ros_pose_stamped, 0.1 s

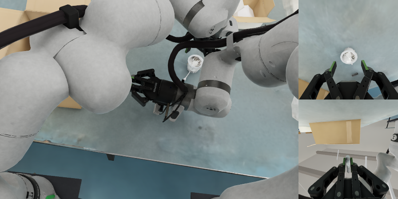R 380 61 157, 13 99 4, -99 13 0, 15. L 564 -193 77, -2 2 -100, -61 -79 0, 83. Camera 0 0 850, 42 -3 -91, 10 -99 8
right_pose: {position: {x: 0.3796, y: 0.0610, z: 0.1567}, orientation: {x: -0.458, y: 0.521, z: 0.476, w: 0.541}}
right_gripper: {position: 0.0148}
left_pose: {position: {x: 0.5644, y: -0.1928, z: 0.0769}, orientation: {x: -0.946, y: 0.323, z: 0.011, w: 0.004}}
left_gripper: {position: 0.0830}

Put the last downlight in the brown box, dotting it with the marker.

right_pose: {position: {x: 0.3794, y: 0.0609, z: 0.1568}, orientation: {x: -0.458, y: 0.522, z: 0.476, w: 0.541}}
right_gripper: {position: 0.0000}
left_pose: {position: {x: 0.5681, y: -0.1974, z: 0.0557}, orientation: {x: -0.947, y: 0.322, z: 0.005, w: 0.002}}
left_gripper: {position: 0.0825}
